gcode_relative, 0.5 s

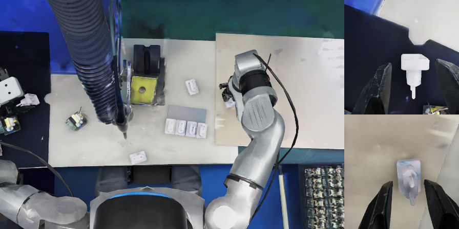R 275 -238 30, -17 -4 -99, -17 99 -1, 33. L 269 320 41, 22 -50 -84, -91 -43 1, 43. Camera 142 -4 857, 10 -8 -99, -1 -100 8

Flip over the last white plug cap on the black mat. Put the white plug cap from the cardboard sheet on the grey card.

T1 G91 G1 X0.2 Y0.5 Z-0.1
T2 G91 G1 X0.6 Y-0.8 Z-0.4 A0.0 B-0.1 C-0.2 S43.6
